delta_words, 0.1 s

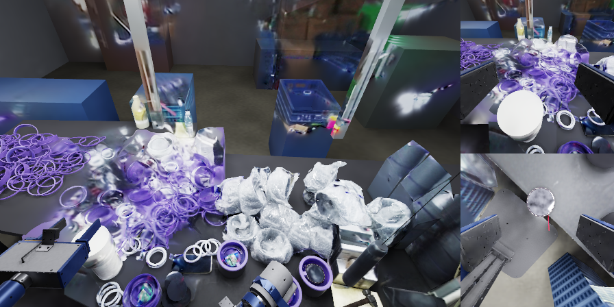R 26 765 164, -11 99 13, 77 0 64, 86. L -395 547 332, 1 36 93, 100 0 -1, 86. Base. Head 0 41. Camera 896, 2 64 76, 100 -3 0

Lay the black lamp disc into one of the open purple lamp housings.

R right 0 tipaway 0 L right 0 B510501500
